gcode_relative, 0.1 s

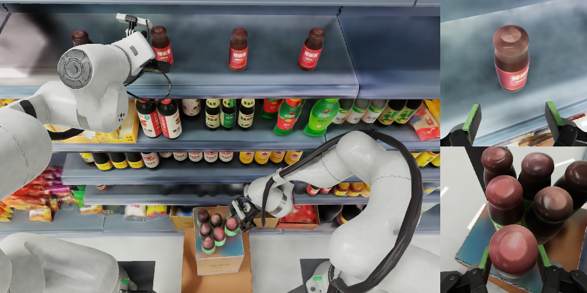R 291 -59 -315, -33 62 -71, 88 47 0, 58. L 541 202 406, 74 -21 -64, -27 -96 0, 80. Camera -119 24 1025, 52 -2 -85, -1 -100 2

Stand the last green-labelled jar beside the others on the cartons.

T1 G91 G1 X0.0 Y0.0 Z0.0 A0.0 B0.0 C0.0 S40.4
T2 G91 G1 X0.0 Y0.0 Z0.0 A0.0 B0.0 C0.0 S80.5
